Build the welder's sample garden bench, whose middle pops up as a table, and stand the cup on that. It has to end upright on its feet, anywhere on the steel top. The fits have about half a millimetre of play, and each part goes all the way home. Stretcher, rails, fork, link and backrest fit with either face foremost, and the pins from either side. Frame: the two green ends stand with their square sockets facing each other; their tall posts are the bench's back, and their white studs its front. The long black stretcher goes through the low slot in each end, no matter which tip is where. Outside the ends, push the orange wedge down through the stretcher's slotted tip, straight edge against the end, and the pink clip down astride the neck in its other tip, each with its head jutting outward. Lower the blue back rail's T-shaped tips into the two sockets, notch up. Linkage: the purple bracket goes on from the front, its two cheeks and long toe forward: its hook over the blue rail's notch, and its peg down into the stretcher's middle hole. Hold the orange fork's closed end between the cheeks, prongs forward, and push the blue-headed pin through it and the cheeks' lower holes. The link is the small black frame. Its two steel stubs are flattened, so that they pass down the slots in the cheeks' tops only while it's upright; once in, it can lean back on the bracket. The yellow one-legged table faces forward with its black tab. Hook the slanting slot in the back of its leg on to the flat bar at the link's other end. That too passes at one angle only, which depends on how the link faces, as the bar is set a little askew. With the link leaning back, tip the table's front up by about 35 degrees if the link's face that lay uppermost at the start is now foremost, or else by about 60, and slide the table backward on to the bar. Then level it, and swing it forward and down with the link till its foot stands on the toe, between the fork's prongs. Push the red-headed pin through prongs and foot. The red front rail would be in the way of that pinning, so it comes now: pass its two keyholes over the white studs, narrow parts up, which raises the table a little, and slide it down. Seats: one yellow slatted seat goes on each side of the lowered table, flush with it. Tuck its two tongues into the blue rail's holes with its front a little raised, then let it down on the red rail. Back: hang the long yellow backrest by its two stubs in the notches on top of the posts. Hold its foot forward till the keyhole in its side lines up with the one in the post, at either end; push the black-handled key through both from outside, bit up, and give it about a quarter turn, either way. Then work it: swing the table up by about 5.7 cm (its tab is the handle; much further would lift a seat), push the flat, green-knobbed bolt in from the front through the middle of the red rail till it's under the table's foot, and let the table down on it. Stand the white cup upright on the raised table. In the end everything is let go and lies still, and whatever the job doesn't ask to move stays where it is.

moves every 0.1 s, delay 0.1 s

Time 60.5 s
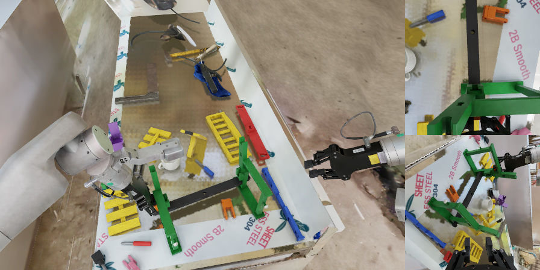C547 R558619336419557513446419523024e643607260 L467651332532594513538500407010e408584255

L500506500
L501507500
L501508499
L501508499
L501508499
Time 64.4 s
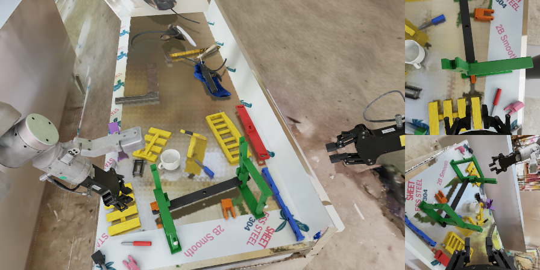C547 R562602335413548507455415526024e641602263 L452636328547587514527501404018e402582243

R437463504491492516500 L460492489515511476500e488502469
R436465501489492517500e476498534 L463495492518508479500
R437467498487494517500e477497529 L479504491517505482500
R438467496487495517500 L492511491517504486500e489527479
R437468494484495518500 L503512491515503487500e490528481
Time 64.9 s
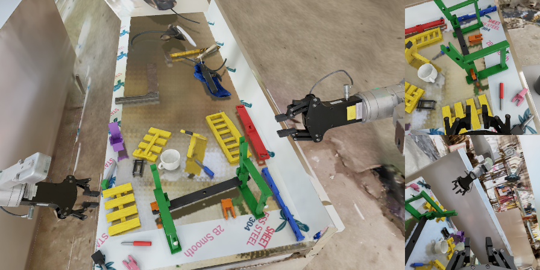C547 R534585337403523491476411538024e631603279 L438632323576561522512521403018e396586231

R436473492481495518500 L506514491512502489500
R434479489477497517500 L511512493509502492500
R432484487474498517500 L512511494507501495500
R432500482471500515500 L508506496504501497500
R433514479467502513500e474539508 L502503498
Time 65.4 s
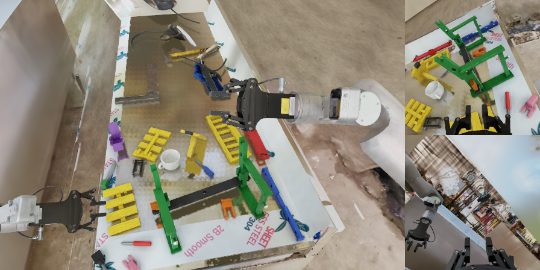C547 R499568333403480489506431572024e618610290 L442638320586541530513540409018e393595223

R443536474468504507500e481543500
R453548471469505504500
R466557470474506500500
R473563467477506496500
R482565467481506494500
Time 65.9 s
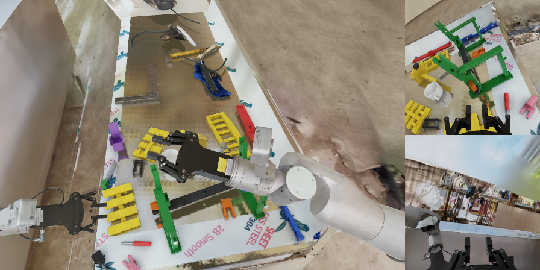C547 R475588323405472516523477595024e610627289 L443638320587540530513540409018e393596223

R488565466484506494500e498535479
R494566467486506492500e500535476
R498567466486505492500
R502565467489505492500
R505566467491506491500
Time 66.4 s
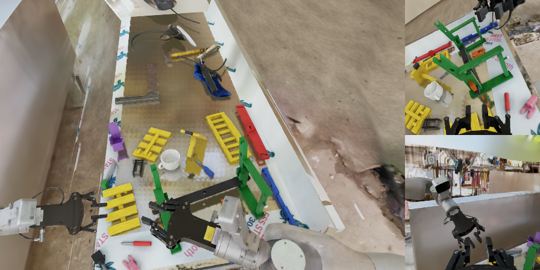C547 R471620308406490533533497594024e611641279 L443638320587540530513540410018e393596223

R509565468492506490500
R511563467492505490500e509520469
R513560470494504491500e509518468
R513560471494504491500
R499552482495504492500
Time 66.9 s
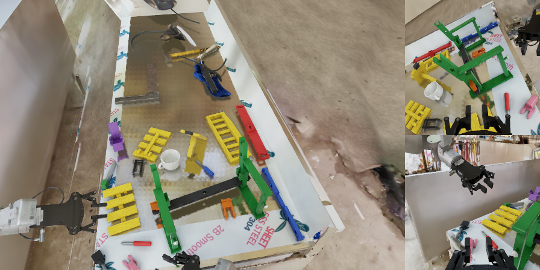C547 R476647294410507542542500591024e615649267 L443638320587540530513540410018e393596223

R485543492497502494500
R474523503
R471511511
R475503512e475513502
R480501511e480510500
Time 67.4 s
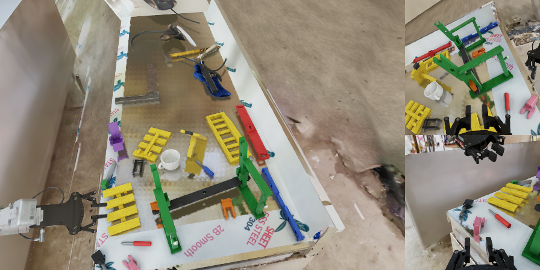C547 R469665292412517545546500589024e607656265 L443638320587540530513540410018e393596223

R489502505
R496501502
hold
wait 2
R495501504
R490502506
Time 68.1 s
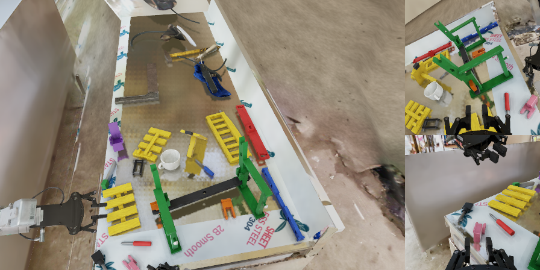C547 R464666295412517545545500589024e601659265 L443638320587540530513540410018e393596223

R489502507
R489503507500501500500
R490502507
R491501505
R491501505
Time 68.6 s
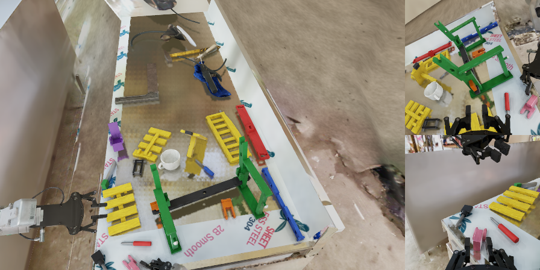C547 R459667298412517545546500589024e596660266 L443638320587540530513540410018e393596223

R491501505
R492501505
R492501505
R495500503500500500475
R498499501500500500475
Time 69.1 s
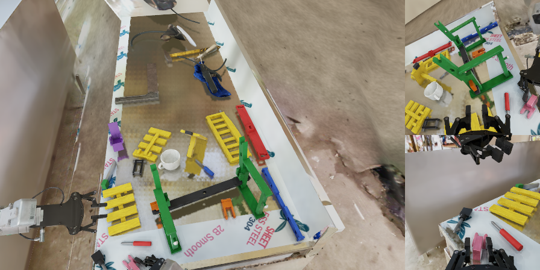C547 R455668300413517546546500589019e593660267 L443638320587540530513540410018e393596223

R499499500500500500487
R500500500500500500489
R500500500500500500489
R500500501500500500489
R500497500
R500495500
R500491500
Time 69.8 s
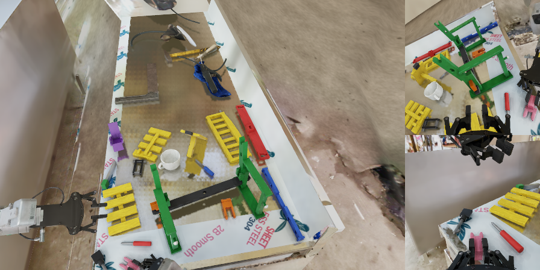C547 R455668300413517546546500589012e592660267 L443638320587540530513540410018e393596223

R500489501
R500487501
R500486500
R499490500
R499495500
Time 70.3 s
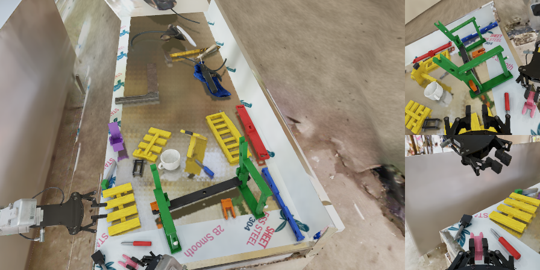C547 R455663300413517546546500589012e592660268 L443638320587540530513540410018e393596223

Re499503496
Re500503496
hold
hold
hold
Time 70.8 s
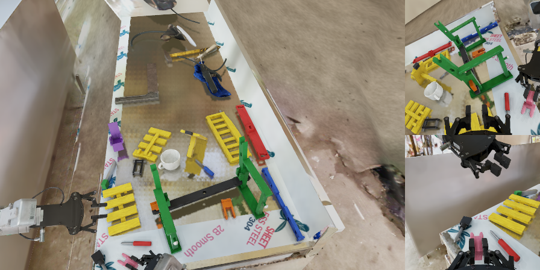C547 R455662300413517546546500589012e591660268 L443638320587540530513540410018e393596223

R497491500503499500490
R494483500507498501490
R491470499511496501490
R489464497514494501490
R487453495521493500490
R486448494526493499490
